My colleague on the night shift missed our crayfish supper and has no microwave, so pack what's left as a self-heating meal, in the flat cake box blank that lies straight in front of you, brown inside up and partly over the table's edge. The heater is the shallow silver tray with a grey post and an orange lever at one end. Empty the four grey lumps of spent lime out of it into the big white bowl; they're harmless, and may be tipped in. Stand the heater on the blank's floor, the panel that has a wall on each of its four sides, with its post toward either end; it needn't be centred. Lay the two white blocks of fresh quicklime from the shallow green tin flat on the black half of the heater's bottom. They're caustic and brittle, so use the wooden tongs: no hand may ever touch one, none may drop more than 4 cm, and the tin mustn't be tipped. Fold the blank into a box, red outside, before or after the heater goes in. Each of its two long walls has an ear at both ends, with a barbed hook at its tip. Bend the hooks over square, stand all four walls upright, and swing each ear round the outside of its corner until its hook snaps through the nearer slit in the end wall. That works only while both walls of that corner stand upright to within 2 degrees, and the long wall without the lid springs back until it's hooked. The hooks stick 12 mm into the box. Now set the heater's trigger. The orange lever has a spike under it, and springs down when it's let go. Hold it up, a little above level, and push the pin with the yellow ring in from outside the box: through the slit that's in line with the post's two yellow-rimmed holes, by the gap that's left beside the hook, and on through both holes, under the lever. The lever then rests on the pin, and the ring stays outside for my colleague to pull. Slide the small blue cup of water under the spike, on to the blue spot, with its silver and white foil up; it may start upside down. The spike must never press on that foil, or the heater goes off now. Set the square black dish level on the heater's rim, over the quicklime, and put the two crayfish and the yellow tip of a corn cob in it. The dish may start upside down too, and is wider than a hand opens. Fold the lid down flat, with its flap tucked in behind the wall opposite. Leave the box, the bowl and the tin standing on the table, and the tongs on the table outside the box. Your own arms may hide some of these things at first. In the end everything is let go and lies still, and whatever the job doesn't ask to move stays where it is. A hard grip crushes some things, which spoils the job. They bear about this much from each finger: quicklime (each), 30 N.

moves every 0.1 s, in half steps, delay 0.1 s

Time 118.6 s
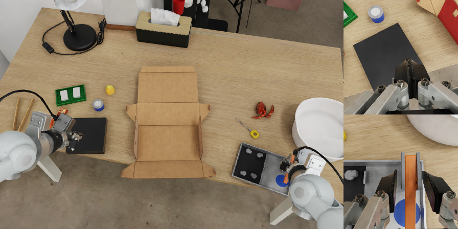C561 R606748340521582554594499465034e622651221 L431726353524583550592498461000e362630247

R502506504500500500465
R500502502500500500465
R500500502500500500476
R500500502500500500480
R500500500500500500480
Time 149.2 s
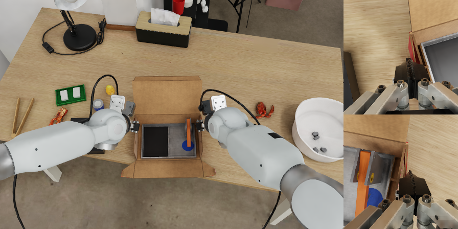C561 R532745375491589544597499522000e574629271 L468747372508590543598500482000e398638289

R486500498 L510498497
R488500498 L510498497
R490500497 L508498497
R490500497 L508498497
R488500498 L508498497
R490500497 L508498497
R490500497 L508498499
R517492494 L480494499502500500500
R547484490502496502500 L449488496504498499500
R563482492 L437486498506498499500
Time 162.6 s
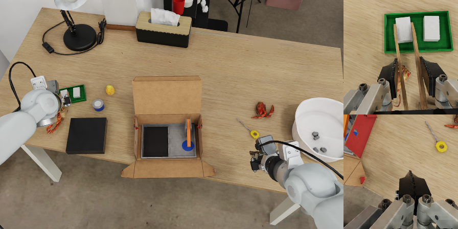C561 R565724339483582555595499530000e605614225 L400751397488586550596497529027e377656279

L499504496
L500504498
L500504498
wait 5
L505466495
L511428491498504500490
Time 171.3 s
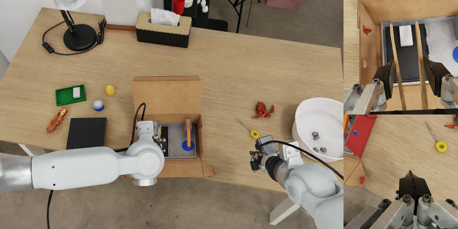C561 R565724339483582555595499530000e605614225 L488737353500586551600498503036e400654294

L449440513502496500500e451494476
L433464511
L437478508500496500500
L431484511
L429494509502496500500
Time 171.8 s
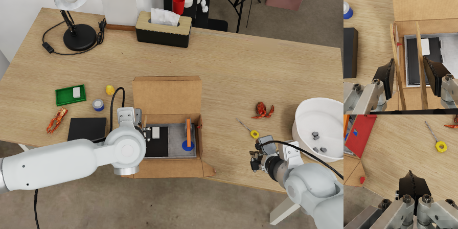C561 R565724339483582555595499530000e605614225 L474725356499586552600498506036e390651288

L454496506
L457500508
L443500515500498500500
L422502522
L455500514
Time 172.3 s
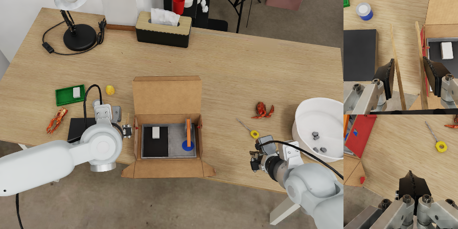C561 R565724339483582555595499530000e605614225 L460725358498585552600498508036e380652281

L456500520500496500500
L449502529
L428506539500494500500
L453504524
L457506528
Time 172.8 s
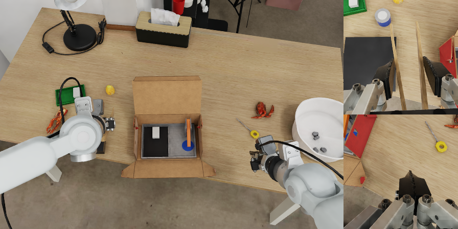C561 R565724339483582555595499530000e605614225 L447726364497586552599497511036e374653276

L452510536500496500500
L433514547500492500500
L459508529e491516495
L460508531e496518497
L457510542500496500500
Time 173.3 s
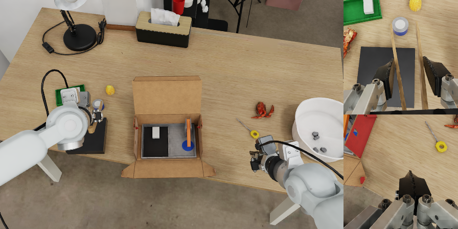C561 R565724339483582555595499530000e605614225 L436728372495586552599497513036e371655274

L442514554500492500500
L462508535
L464510535
L461514545500498500500
L444518554500494500500
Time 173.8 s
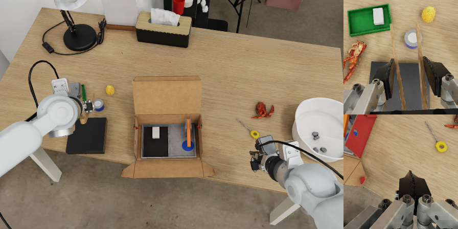C561 R565724339483582555595499530000e605614225 L427731382495585552599497515036e372657274

L464512533
L464512535
L463516543500498500500e516492516
L451518545498494502500e518492518
L460510535498494502500
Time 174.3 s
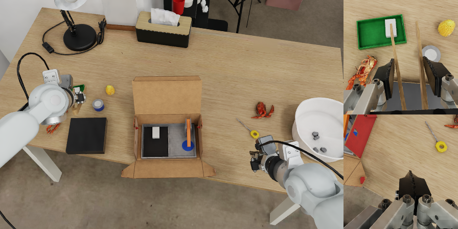C561 R565724339483582555595499530000e605614225 L417735392494586551598497518036e374658277

L477514527
L484524516
L487528510
L491520509
L495516507e509486507
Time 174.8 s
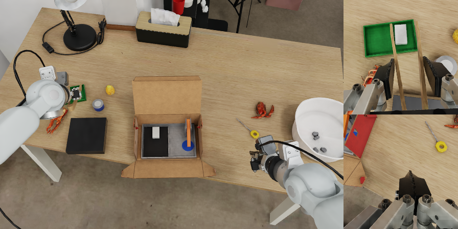C561 R565724339483582555595499530000e605614225 L412740397492586551598497520036e377659279

L495514507502498500500e509484507
L491508507
L491508507
L495508509
L497508504
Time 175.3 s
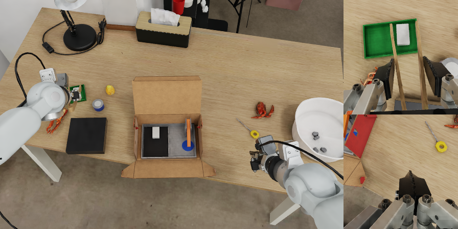C561 R565724339483582555595499530000e605614225 L411743399492586551598497520036e378657280

L498504502e507492505
Le507492505
L499494504
L501492506
L501494504
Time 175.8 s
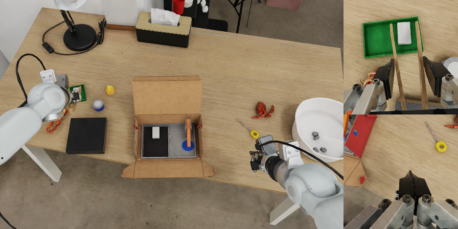C561 R565724339483582555595499530000e605614225 L410745399492586551598497520036e378657281

L500496502
hold
hold
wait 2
L498512502498502500500
L496522502498504500500
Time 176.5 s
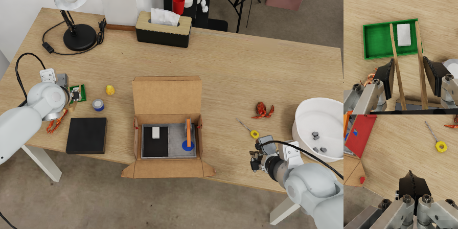C561 R565724339483582555595499530000e605614225 L411744399492586551598497520036e378657281

L492528501498506500500
L494522497
L494516497
L498516498e506490503
L498520498e509490505
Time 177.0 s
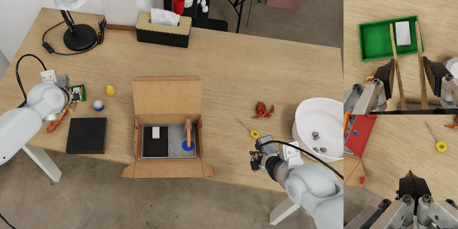C561 R565724339483582555595499530000e605614225 L410748400494586551598497517036e379658281

L496516499
L498514500
L498512500
L500510498500500502476
L498506498500500502476
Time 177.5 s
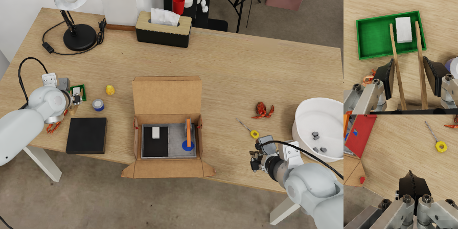C561 R565724339483582555595499530000e605614225 L410751400494586551598497517033e380657282

L500506498500500500482
L500506498500500500485
L500506498498500500485
L501504496498500500485
L501504496
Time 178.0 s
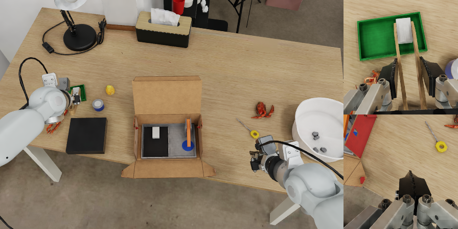C561 R565724339483582555595499530000e605614225 L410751400493586551598497518027e380657282

L500504498
L502504498
L500504498
L500504498
L500504498
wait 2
L507464493
L513426488
L541410477
L566414465
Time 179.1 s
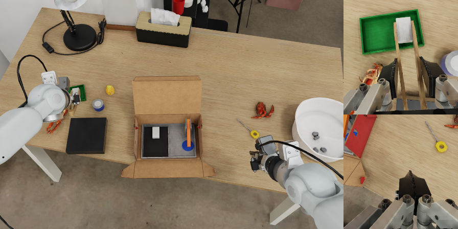C561 R565724339483582555595499530000e605614225 L411745397492587549598498518027e379654281

L575438458
L566446463
L554452469
L556454469
L558454466504504499490
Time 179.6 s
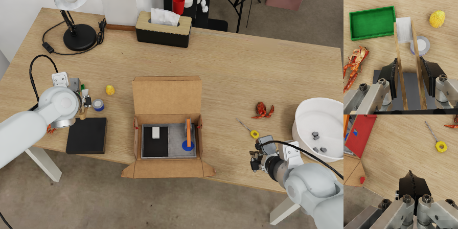C561 R565724339483582555595499530000e605614225 L426733386493587549598498518027e377649278

L558456466504506499490
L558458466
L558460466504504499490e500504502
L562460466504506499490e501508504
L562468464
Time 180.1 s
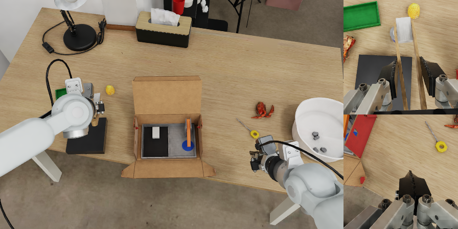C561 R565724339483582555595499530000e605614225 L440726376494586550599498515027e378647278

L560472462502504500490
L562472462
L562472464504504499490e511504511
L564476462504506499490e512510513
L563482460502506498490
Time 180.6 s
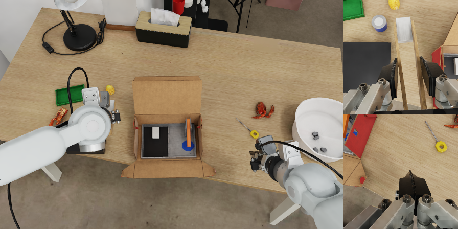C561 R565724339483582555595499530000e605614225 L454721366495586551599498512027e380647280

L563486458
L561488460502504500490
L561488460
L560490462504504499490
L562492462
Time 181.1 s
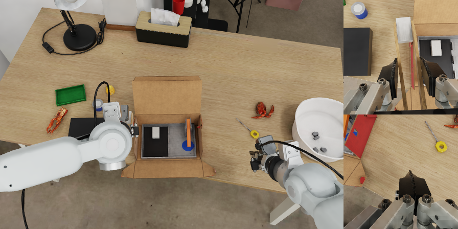C561 R565724339483582555595499530000e605614225 L469721355498586550600498509027e386646285

L561496460502504500490
L561504460502506500490
L558510462
L555514461502504500490
L541534475502506500490
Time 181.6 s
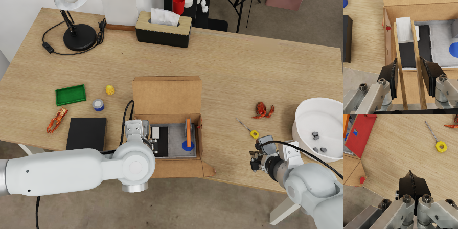C561 R565724339483582555595499530000e605614225 L483723344499586551600497506027e395646290

L525552487
L511558491
L509534493
L504526499500502500490
L503524506
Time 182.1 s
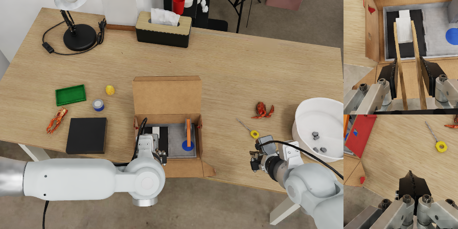C561 R565724339483582555595499530000e605614225 L488734340500586551600498503027e400650293

L499526504
L501520506
L501514506502502500490
L501510506
L501508506
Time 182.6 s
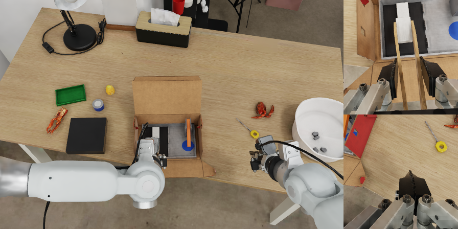C561 R565724339483582555595499530000e605614225 L488741340501586551600498501027e400653294

L501510506
L501510506
L501506506
L501498506
L501494508e502486500
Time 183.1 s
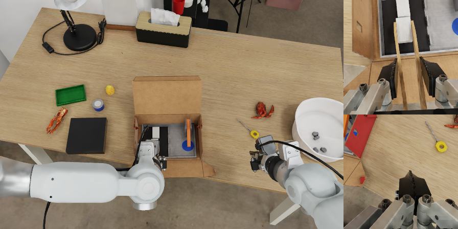C561 R565724339483582555595499530000e605614225 L488744340501586551600498501027e401654294

L503492508e502486500
L501490510
L501490510
L501492506
L501494504
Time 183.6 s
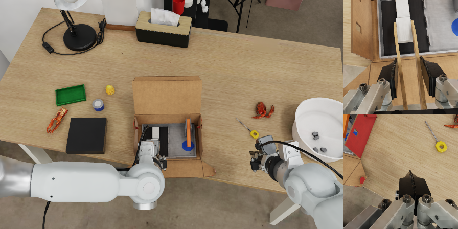C561 R565724339483582555595499530000e605614225 L488744340501586551600498501027e401653294

hold
hold
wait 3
L500512498
L500520498
L500526498
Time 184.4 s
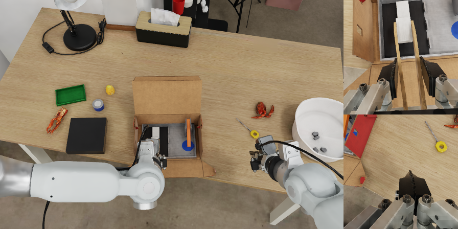C561 R565724339483582555595499530000e605614225 L488744341501586552600498502027e401653294

L500522498
L500518498
L502518498
L500520498
L500518498
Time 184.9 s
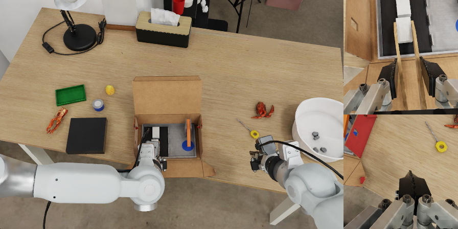C561 R565724339483582555595499530000e605614225 L488748341501586552600498502027e402655295

L500512498500500500514
L502506498500500498508
L502504498498502498506
L500504498
L500502498
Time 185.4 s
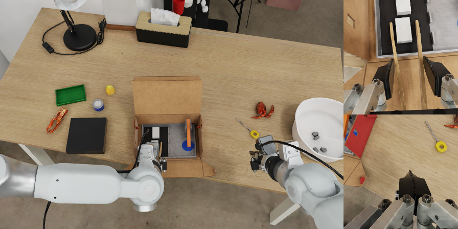C561 R565724339483582555595499530000e605614225 L488750341502586551600497501036e402656295

hold
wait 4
L502462498502500500500
L500426498
L505390505508500501500
L503380506512500500500
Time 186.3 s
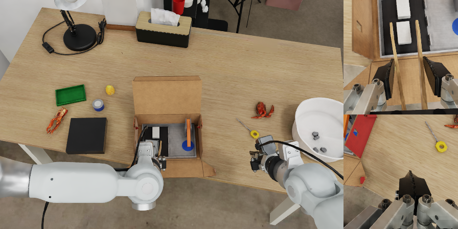C561 R565724339483582555595499530000e605614225 L488742340501586551600497501036e399653293

L477418513512502498500e463474477
L446462521510502499500e439494467
L426490524508500501500
L457494512
L457498512
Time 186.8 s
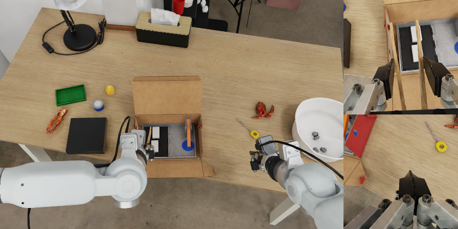C561 R565724339483582555595499530000e605614225 L478728345502581559600497501036e389648287

L446502519506502499500
L425504526508498499500
L455506510
L457506512504500501500
L446504521506502501500
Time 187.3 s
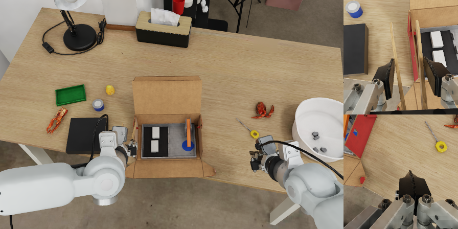C561 R565724339483582555595499530000e605614225 L466729349503578562600497500036e378650279

L424512522506500501500
L453506514
L455510512504500499500
L446508519506502499500
L424514522506498501500
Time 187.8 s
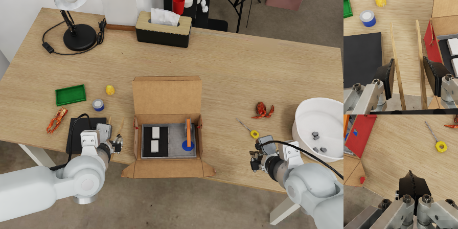C561 R565724339483582555595499530000e605614225 L453730354504575566600497498036e369652271

L453512512
L453514512502498500500
L444512519504500499500
L422516524506498501500e465530448
L451512514e478524467
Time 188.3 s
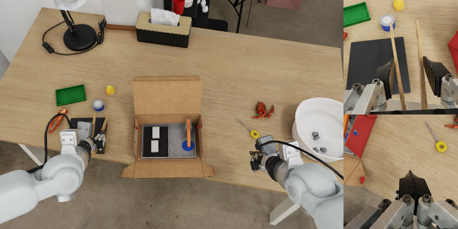C561 R565724339483582555595499530000e605614225 L439733359504571570600497498036e361656260

L453514514502498500500
L446510521506502499500
L422516524506498501500
L447514513
L453512514504498499500
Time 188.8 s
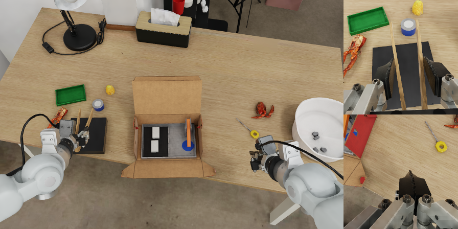C561 R565724339483582555595499530000e605614225 L425736364503568573600497498036e356660251

L444512521506502499500
L420520524506498501500
L447514515
L451514514504498499500
L444512521506502499500e491516475
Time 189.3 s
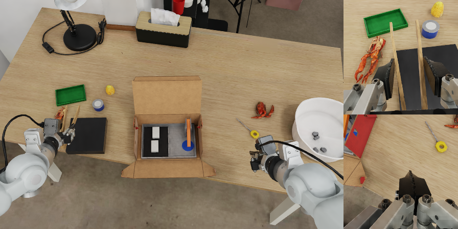C561 R565724339483582555595499530000e605614225 L413738368504565576600497497036e353662245

L418518525506498501500
L447512515
L451510514504498499500
L444510521506500499500
L418518525506498501500
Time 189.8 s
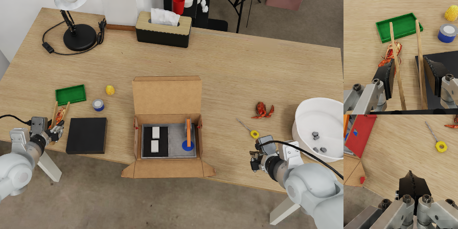C561 R565724339483582555595499530000e605614225 L400741373505561579600497495036e352664240

L445514515
L447514515504498501500
L444514521506500499500
L422520524506498501500
L445514515
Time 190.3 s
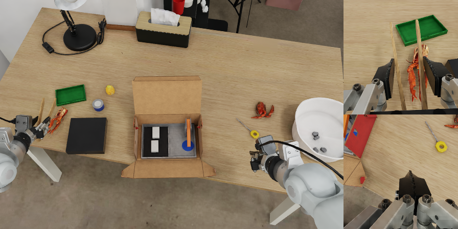C561 R565724339483582555595499530000e605614225 L386744378506557582600497495036e351664239

L447514515504498501500
L444514521506500499500
L422520524506498501500
L447514515
L451516514504500501500e503514506
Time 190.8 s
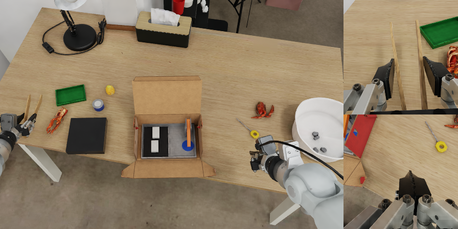C561 R565724339483582555595499530000e605614225 L372747383505553585600497496036e352665240

L446518521506502501500e504518512
L430524521506498501500
L447518515
L471522510
L483528506502500502500
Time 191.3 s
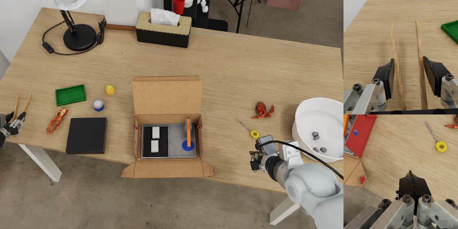C561 R565724339483582555595499530000e605614225 L360751387505549587600498495036e353668243

L486534504
L486530502502500500500
L490520503
L490520501
L494516503
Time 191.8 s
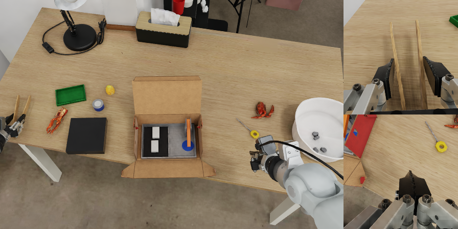C561 R565724339483582555595499530000e605614225 L357757388506548588600498495036e354670247

L496516502
L498516500
L500514500
L500508500
hold
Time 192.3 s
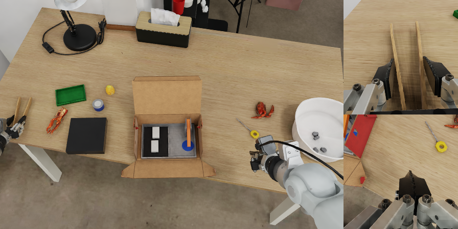C561 R565724339483582555595499530000e605614225 L357760388505548588600498495036e355671249

hold
hold
R481508492509488493500 L502502500502500500516
R460516485518478486500 L502502500502500500516
R450524472516476486530 L499482478498500500511
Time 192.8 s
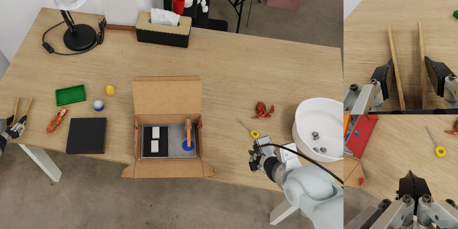C561 R563724340484579559594493535000e605614225 L357761388505547588600498495044e355671248

R454524472515478488530 L499456460
R467518480511482491524 L495448462500502500500
R469518480509484491508 L528456470498506500500
R470516486513484490500e507512507 L555460473496508501500
R465518480511484491500e507514509 L569458471496510501500
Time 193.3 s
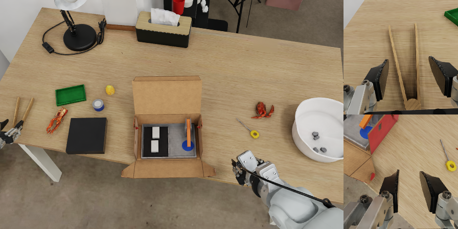C561 R554728336481573566584478549029e605615226 L358754379507551586600499493051e351667238

R476514485505490495500 L546468482498508500500
R474508487507488495500 L547472486498506500500
R472510489513486490500 L558472482496508502500
R467518482513484490500 L574466480496510501500
R476516483505488495500 L551474487498506500500
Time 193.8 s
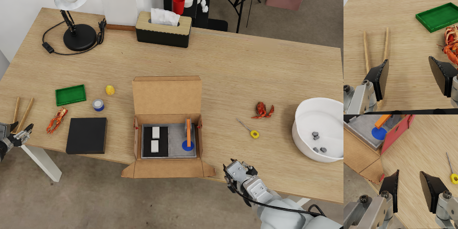C561 R547730333478567571576466556029e605617228 L372748373512555583599500486051e349665231

R478514485505490493500 L551474487498506500500
R474512487511486491500 L558474480494508503500
R465518480513482490500 L572468481494510503500
R480516484507488493500 L551474489498506500500
R478516485505490493500 L551474487498506500500
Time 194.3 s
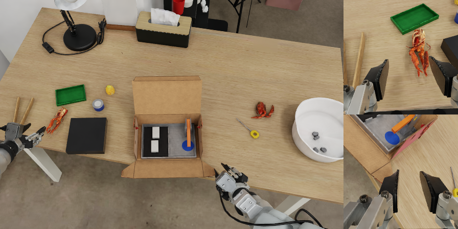C561 R540733330474562574565455561029e604618233 L386742369516560579598501479051e349665228

R474512487511486491500 L556476481496508502500
R465516480513482490500e497516525 L574468480496510501500
R478514485507490493500e502514516 L551476487498506500500
R478514487505490495500 L551474487498506500500
R470510490511484493500 L558476482494508503500
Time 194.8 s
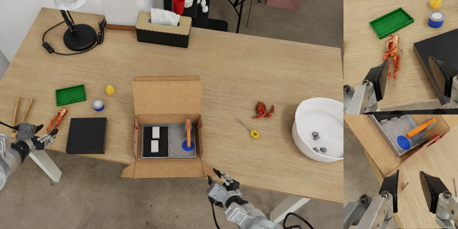C561 R534735327470558576555445563029e603620238 L398738364520563575596501474051e349665228

R468516484513484490500 L574468482496510502500
R478514485507490493500 L553474489498508500500
R478514485505488493500 L553478487496508501500
R474512489511486491500 L558476482496508501500
R472518485513484488500 L576468480496510501500
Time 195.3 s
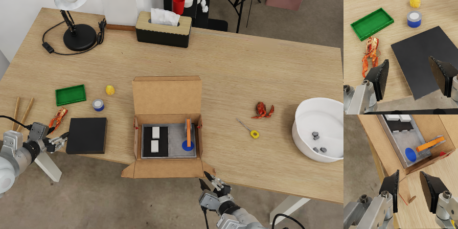C561 R527737324464552578542435563029e600622244 L411734360523568570595501468051e349665230

R480516486507490493500 L551476487498506502500
R480514486507490493500 L551474489498508502500
R472512487511486491500 L560476482494508503500
R468518484511482489500 L574468480496510501500
R479512491507488493500 L553476487498508500500e505510520
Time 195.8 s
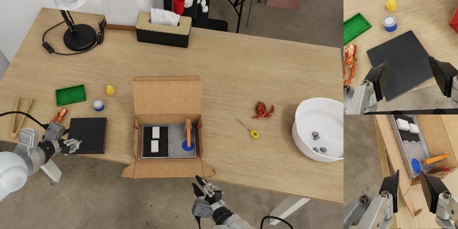C561 R520740321459547578528426560029e597626252 L426729355526572564592501461051e350665234

R473514491513486490500e491524525 L520488497e501512508
R460518489520478485500e483534539 L504498499
R452526488518476486500
R461522497516480486500
R470518502513484488500
